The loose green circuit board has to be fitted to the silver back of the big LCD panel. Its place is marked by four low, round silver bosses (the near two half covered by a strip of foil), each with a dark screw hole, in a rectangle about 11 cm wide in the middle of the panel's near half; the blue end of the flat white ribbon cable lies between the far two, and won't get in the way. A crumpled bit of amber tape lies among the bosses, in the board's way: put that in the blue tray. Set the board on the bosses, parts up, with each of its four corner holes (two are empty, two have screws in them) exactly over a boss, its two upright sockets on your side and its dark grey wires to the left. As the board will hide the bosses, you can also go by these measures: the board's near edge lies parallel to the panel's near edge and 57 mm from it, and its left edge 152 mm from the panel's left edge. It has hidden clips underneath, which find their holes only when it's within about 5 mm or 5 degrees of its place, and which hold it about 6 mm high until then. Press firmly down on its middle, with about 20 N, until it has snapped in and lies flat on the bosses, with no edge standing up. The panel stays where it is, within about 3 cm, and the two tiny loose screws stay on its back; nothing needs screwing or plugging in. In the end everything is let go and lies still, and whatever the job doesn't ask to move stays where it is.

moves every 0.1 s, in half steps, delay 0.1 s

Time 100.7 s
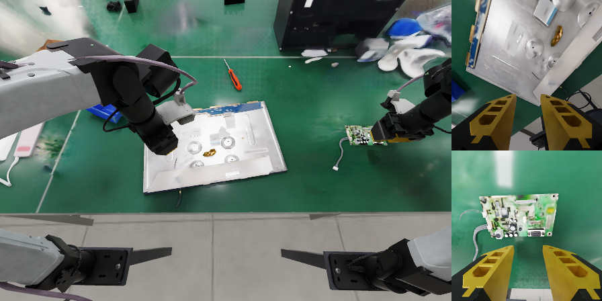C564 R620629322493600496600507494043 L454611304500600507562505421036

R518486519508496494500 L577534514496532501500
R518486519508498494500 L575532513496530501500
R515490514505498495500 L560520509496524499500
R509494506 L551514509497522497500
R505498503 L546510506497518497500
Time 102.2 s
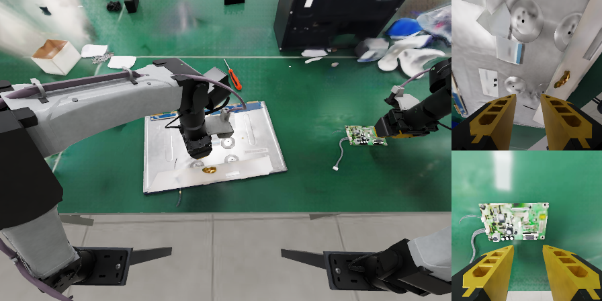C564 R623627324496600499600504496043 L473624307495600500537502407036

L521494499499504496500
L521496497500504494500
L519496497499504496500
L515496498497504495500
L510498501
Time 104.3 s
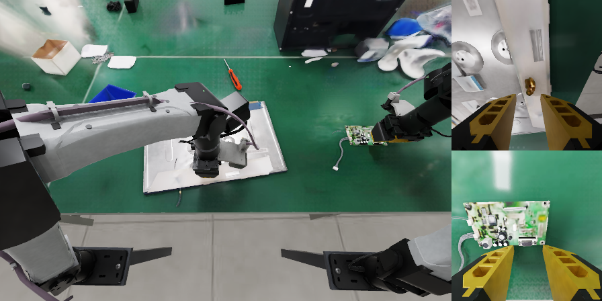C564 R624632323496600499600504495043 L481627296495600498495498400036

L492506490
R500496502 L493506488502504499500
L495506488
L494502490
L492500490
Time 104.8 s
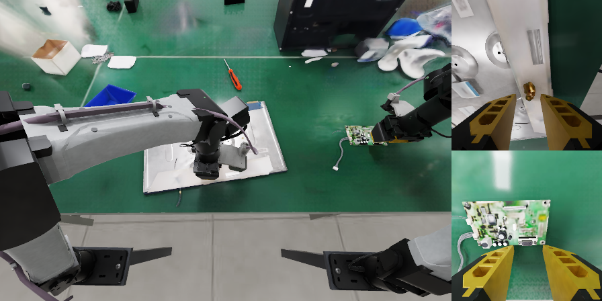C564 R624633323496600499600504496043 L481630295496600499493499400036

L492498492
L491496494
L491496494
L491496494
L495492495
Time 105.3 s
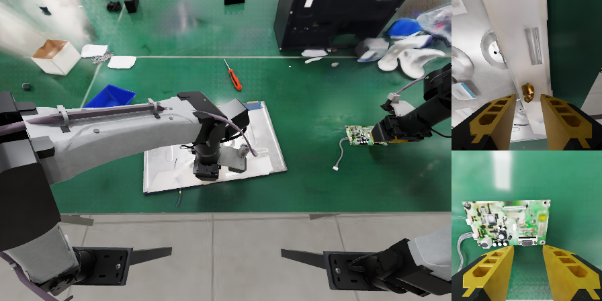C564 R624633323496600499600504496043 L481631295496600499493498400036

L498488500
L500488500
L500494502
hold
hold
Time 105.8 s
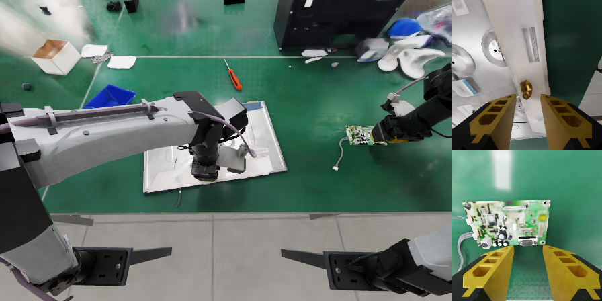C564 R624633323496600499600504496043 L481630294497600500493499400036

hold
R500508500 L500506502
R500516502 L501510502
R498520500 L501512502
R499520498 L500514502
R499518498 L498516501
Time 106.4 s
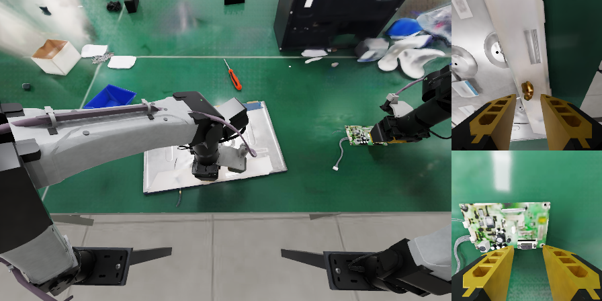C564 R624634324496600500600504496043 L481630295498600500493500400036

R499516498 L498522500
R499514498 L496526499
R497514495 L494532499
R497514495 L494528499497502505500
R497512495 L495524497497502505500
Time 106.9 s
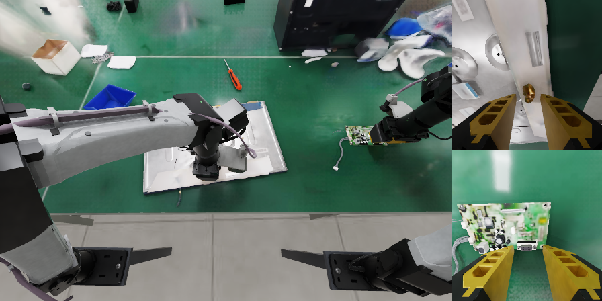C564 R624634324496600501600504496043 L482631295499600501493501400036

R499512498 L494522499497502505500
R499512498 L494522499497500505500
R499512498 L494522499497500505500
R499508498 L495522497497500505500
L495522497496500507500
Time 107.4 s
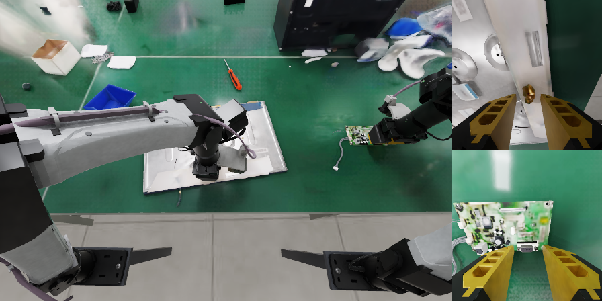C564 R624636323496600500600504496043 L482631295499600501492501400036

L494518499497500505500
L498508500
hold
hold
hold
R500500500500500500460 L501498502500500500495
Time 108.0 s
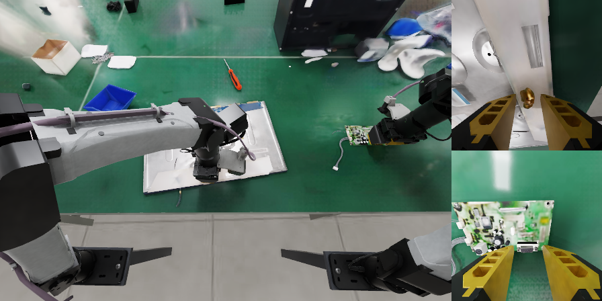C564 R624636323496600499600504496043 L481634295497600500492499400036

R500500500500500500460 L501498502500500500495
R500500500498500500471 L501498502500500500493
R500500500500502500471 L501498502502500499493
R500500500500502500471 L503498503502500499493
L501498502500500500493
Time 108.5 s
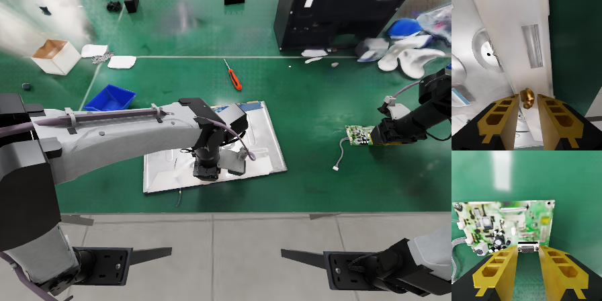C564 R624636323496600499600504496030 L481634295497600499492499400025

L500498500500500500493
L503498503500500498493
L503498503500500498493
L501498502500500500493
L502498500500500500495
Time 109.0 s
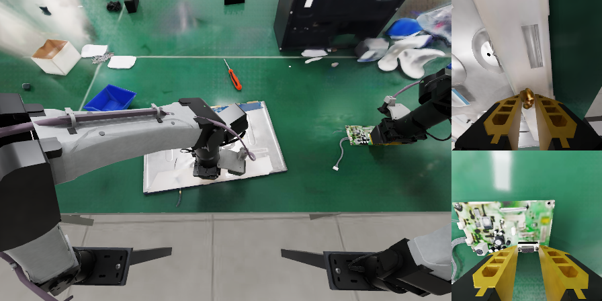C564 R624636323496600499600504495030 L481634295497600499492499400017

L503498503500500498507
R500470500 L501470502
R500442500 L500442502
R479408503502496499490 L482414520502492499500
R461380515509494496490 L465396539506484493500
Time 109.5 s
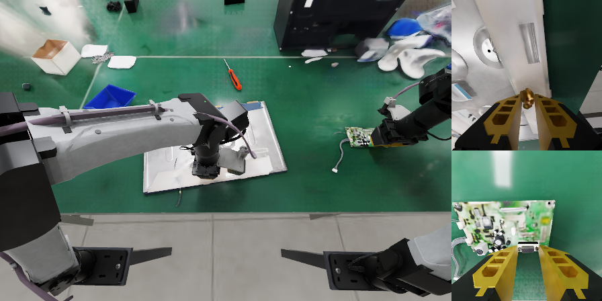C564 R623635320493600494600506494030 L480630294494600497492497400017

R443390520516494494490 L449412555511478490500
R428412525521494491490 L438432565511474488500
R423442511514496493490 L434454555508474492500
R420464492507498496490 L430468548505476495500
R417474485505498497490 L426472545505476497500
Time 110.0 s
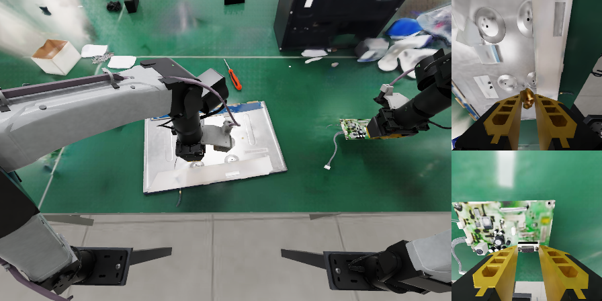C564 R610623321494600496600506498030 L470620303497600499506499400017

R419474485507498498490 L423476542505476497500
R419472487509498496490 L422480540504476499500
R418472489509498496490 L418482539504474499500
R421474492509498496490 L421482535504476499500
R421474492509500496490 L420482537504476499500
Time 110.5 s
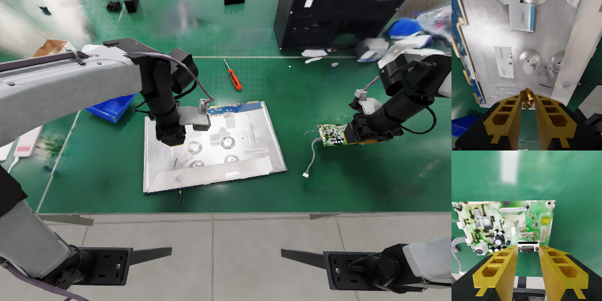C564 R592623317494600494600506502030 L456618313498600500523501403017

R421476492509500496490 L420482537504476499500
R421474492511500497490 L422480538504476499500
R421476492511500497490 L424478540505476497500
R422474490511500499490 L426476547505476497500
R424476491511500499490 L430478548507476498500
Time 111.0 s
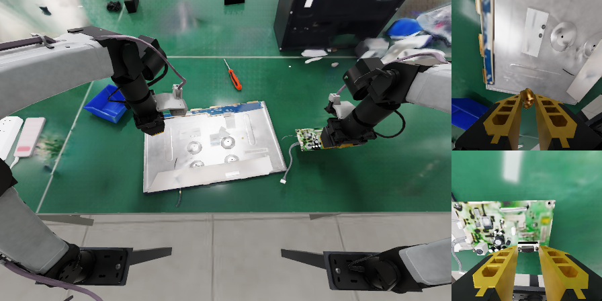C564 R576623314495600493600505505030 L443618320497600500538501407017

R422476490511500499490 L429486550504476499500
R420476492511500499490 L428496546502476500500
R421476492511500499490 L428500546500476500500
R419476496511500499490 L426496545500474498500
R418476499511500499490 L426496547502474499500
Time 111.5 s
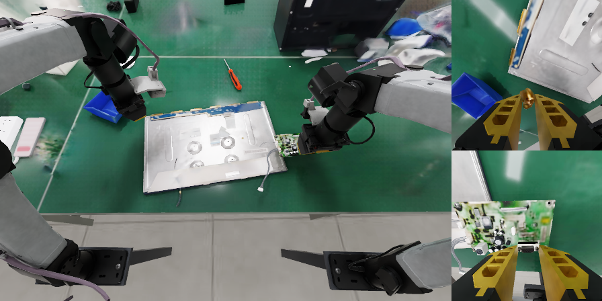C564 R558623309496600493600504508030 L427615331498600503554503416017

R416476505510500501490 L428496546502474499500
R414478505508500500490 L426496545500474500500
R412478504508500500490 L426496545500472500500
R413478500508500500490 L426498545502472499500
R414478498508500500490 L426498545502470499500
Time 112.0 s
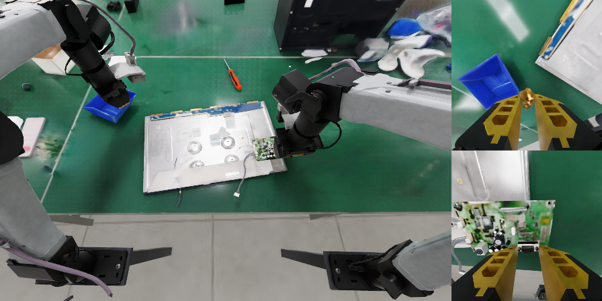C564 R540623307497600494599504511030 L413614340498600504566504425017

R414478498508500500490 L425498545500470498500
R413478500510500501490 L426500545502472499500
R413482500510500502490 L431510542502478499500
R416484499508500502490 L439518536500482498500
R424486499508500500490 L447522530498488500500
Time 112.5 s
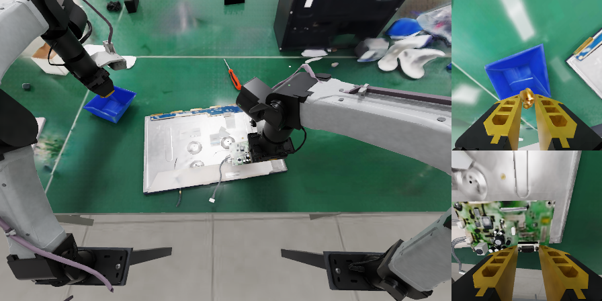C564 R523624304497600494599504513030 L400614350497600505577505436017

R440486501508500500490 L460520521498490500500
R450486504508500502490 L474512512500494500500
R457486507510500502490 L484502504
R459488506510500502490 L490498499
R462486505508498502490 L488500499
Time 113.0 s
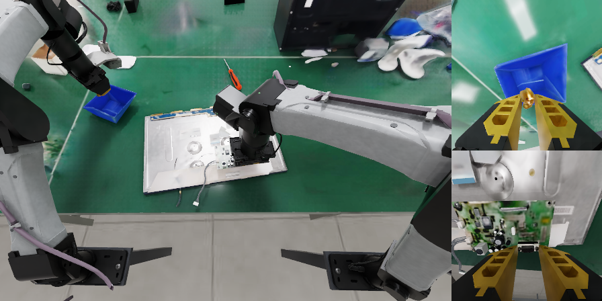C564 R514626303497600493599503512030 L395617353497600504579505439017

R465484508508498502490 L488502497
R466482510510498502490 L488502497
R469484507510498502490 L490502498
R470484505508498500490 L492502498
R469484507508498500490
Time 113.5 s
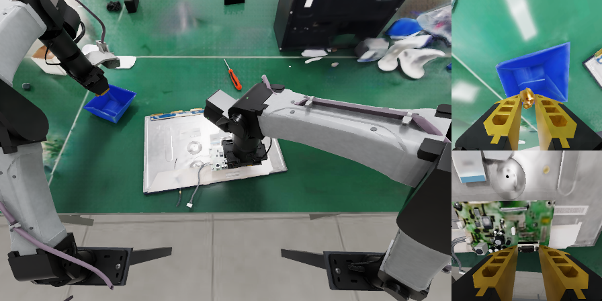C564 R509628302497600494599503512030 L394617353497600505580505440017

R475482508510498502490
R483480508510498502490
R487478509508496502490
R490478508508496502490
R487478511510496502490
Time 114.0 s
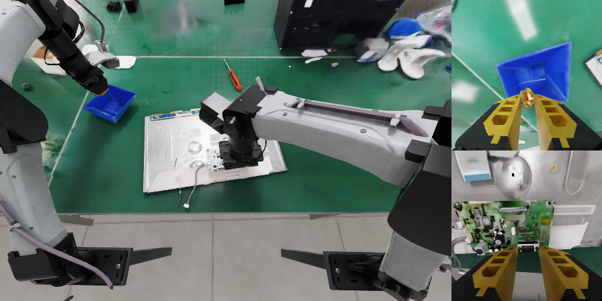C564 R508628301498600494599503511030 L393617353497600505580505440017

R487478509510496502490
R487478509508496502490
R490482506506498501490
R497488505
R502494500
R502496499
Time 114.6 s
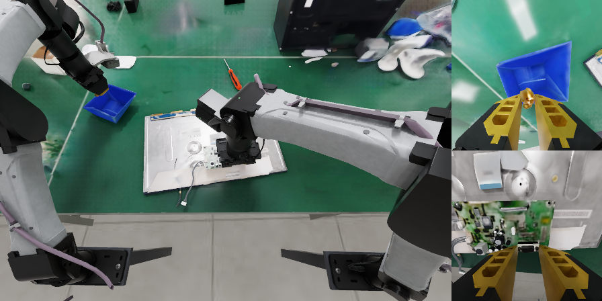C564 R506626303497600497599503513030 L393617353497600505580505440017

R500496498
R500496500
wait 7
R479502509 L509520496
R460506521501498502490 L518540494
R450518526 L519550490
R463542517495496497490 L516528494
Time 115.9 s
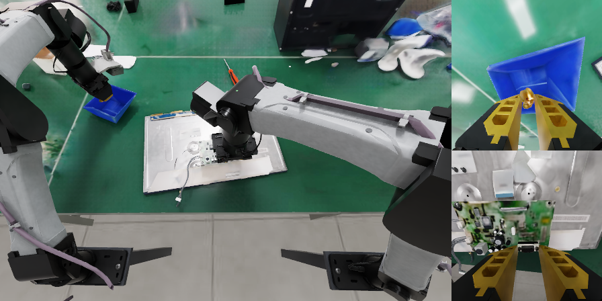C564 R501622306494600500599506513030 L393625352497600501580503440017

R475550510494498492490 L513508499506500500500
R482542506495498495490 L512488501508500500500
R489536501495498497490 L514482503510500501500
R496536499495500497490 L513482505510500501500
R499538498495500495490 L513478505510500501500
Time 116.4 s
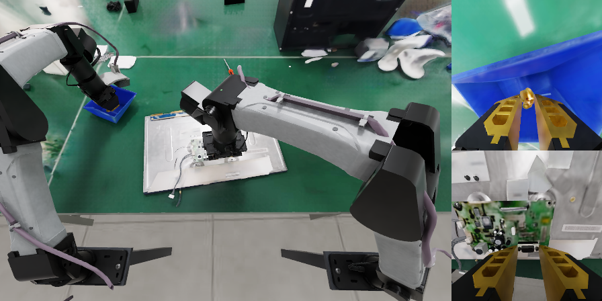C564 R496625308494600500599506515030 L393634351498600499580501440017

R501540496495500495490 L513476507510500501500
R501540496495500495490 L513476507510500501500
R501540496495500495490 L513480505510500501500
R501544496495500495490 L513486505508500500500
R501544496495500495490 L513486505508500500500
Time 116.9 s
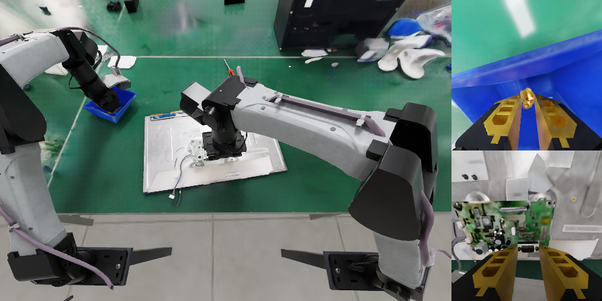C564 R496626308495600500599505515030 L393636351497600500580502440017

R503542497495500495490 L513486505506500500500
R503542495493500494490 L513484505506500500500
R503540495493500494490 L513484505506500500500
R503540495493500494490 L513484505506500500500
R503538495495500495490 L513484505506500500500
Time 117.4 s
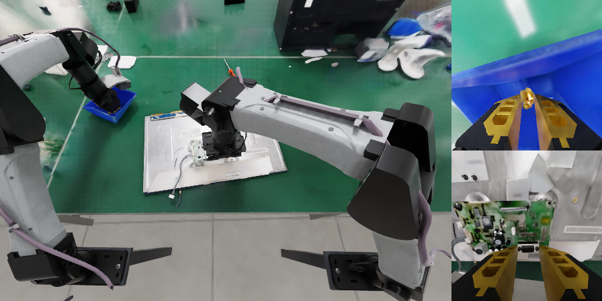C564 R496627308495600499599505515030 L393636351497600501580503440017

R503532495 L513484505
R503520495 L511484505
R506514493 L511486505
R506512493 L510488502
R503508495 L502488500
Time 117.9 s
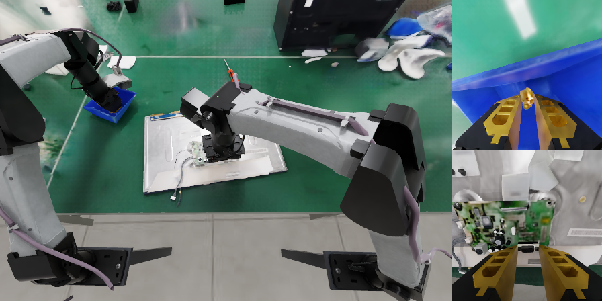C564 R496630308496600498599504515030 L395636351497600503580504440017

R501504496 L498488501
L498492501
hold
hold
hold
R502500499498500500514 L498500500500500500514
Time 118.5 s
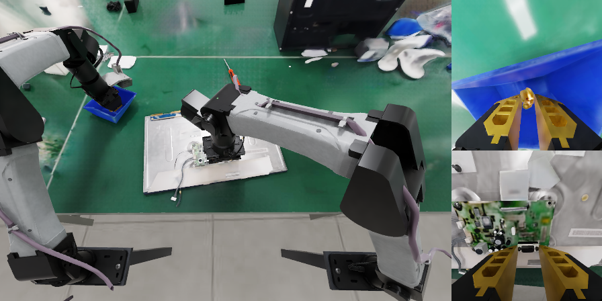C564 R496631308496600498599504515030 L395634352497600504580504440017

R502500499498500500512 L500498502500500500511
R500500500498500500510 L500498500500500500505
hold
hold
hold
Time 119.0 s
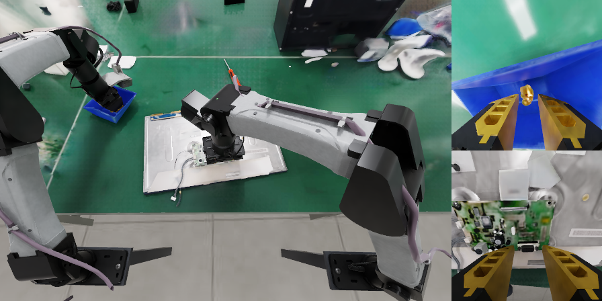C564 R496631308497600498599504515041 L395634352497600504580504440028

R494482507501500502500 L498484508502500500500
R487466511505500505500 L498470514504500499500
R477446519504502507500 L497448518506500500500
R469432523505502505500 L500438515
R452456533507502506500 L500430506
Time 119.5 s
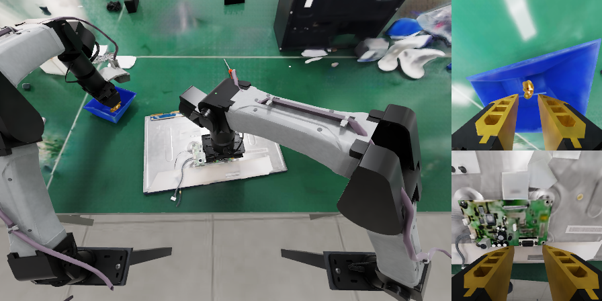C564 R496629308498600497599503515041 L396630352498600504580504440028

R438486542507504506500 L499428504
R455520530 L500430492
R475534516 L500436485502500500500
R490524508 L501444482
R495514505 L500458492
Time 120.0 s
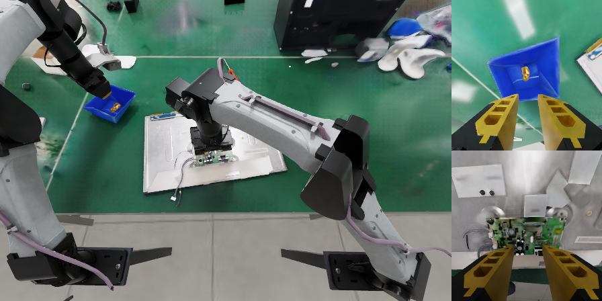C564 R489627313497600497599503515041 L396616350498600503580503440028

R500518502 L500474500
R498518501 L500486502
R500512502 L499494504
R502508499 L499494504
R505512497 L500494502
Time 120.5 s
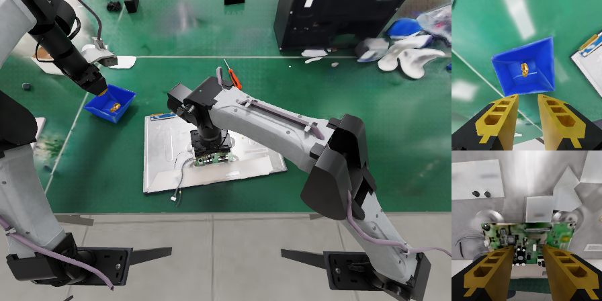C564 R488632313496600498599504515041 L396611348498600504580504440028

R505518497 L499494504
R505522497 L500494502
R505520497 L499494504
R507524498
R507528496
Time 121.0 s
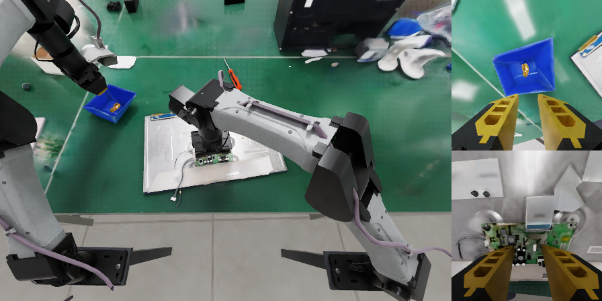C564 R488633313495600499599506515041 L396610349498600505580505440028

R507528496
R508526494
R508526494
R507526496
R507526496
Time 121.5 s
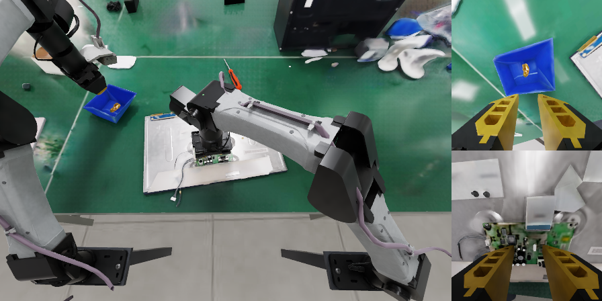C564 R488633313494600499599506515041 L396610349498600505580505440028

R507526496
R507526496
R507526496
R507526496
R507526496
R507526496
R507526496
R507526496
R507526496
R502516499
R500504502499502498500
R492488506
R487474509502502500500
R495446503
R503420495505502503500
R516404479505502503500
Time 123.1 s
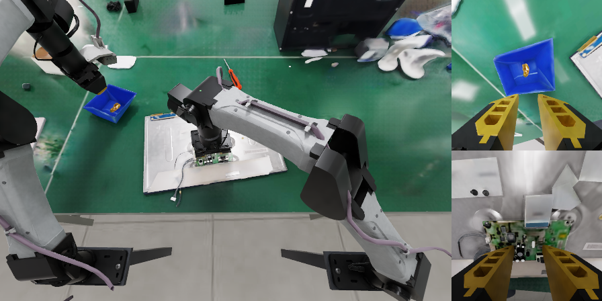C564 R489632312498600496599503515041 L396610349498600505580505440028

R520384470508502508500
R511394480510502511500
R507420489510502511500
R502458499507502506500
R504476499
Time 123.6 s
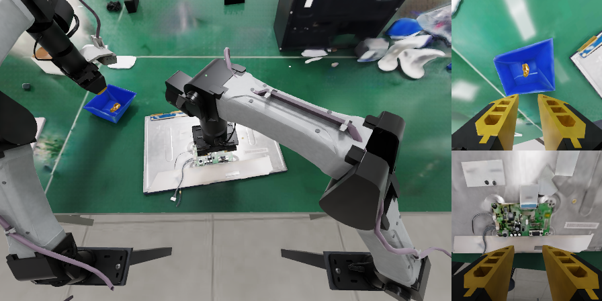C564 R492620308497600497599503515041 L396610349498600505580505440028

R502474500505504503500
R500474500505504503500
R502476500505502503500
R500478502505502503500
R501482502
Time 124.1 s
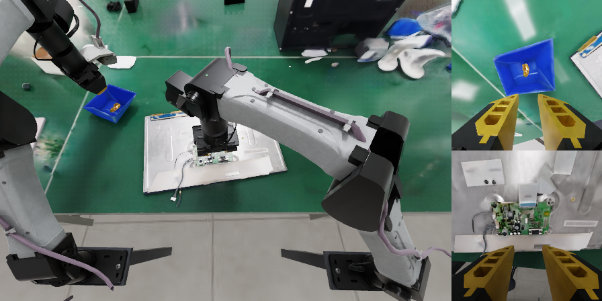C564 R492618308496600497599504514041 L396610349498600505580505440028

R501490502
hold
hold
hold
hold
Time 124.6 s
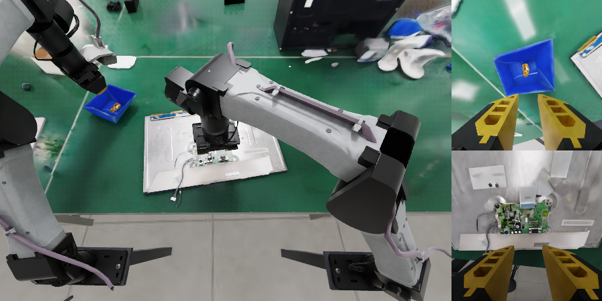C564 R492616308495600499599505514041 L396610349498600505580505440028

hold
hold
hold
hold
hold
